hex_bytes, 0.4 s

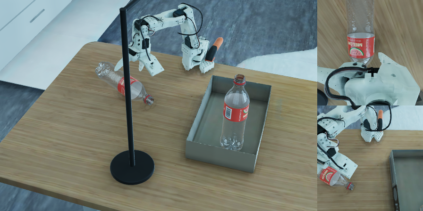R -75 857 1202, -8 100 -2, 71 7 70, 100. Camera 946, 0 64 77, 100 1 0

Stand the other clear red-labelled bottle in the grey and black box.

8347F19EC7987ED81440A
